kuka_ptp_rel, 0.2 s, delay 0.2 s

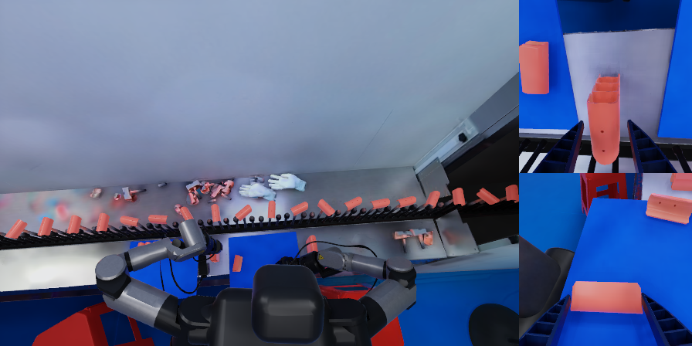R joints -44 -64 80 -112 67 -32 6, 158 -36 28, -25 75 -61, 96 28 -5, 76. L joints -56 89 -68 -131 -102 -65 26, 260 254 94, 0 -8 -100, -9 99 -8, 47. Camera 58 26 1291, 45 2 -89, 2 -100 -1

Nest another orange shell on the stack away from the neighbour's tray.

R: PTP_REL {A1 -1.10, A2 -1.43, A3 0.07, A4 -2.25, A5 0.25, A6 0.12, A7 1.69}
R: GRIP(66.7)
L: PTP_REL {A1 -0.98, A2 1.34, A3 0.91, A4 -0.95, A5 1.99, A6 -0.56, A7 0.47}
L: GRIP(49.8)
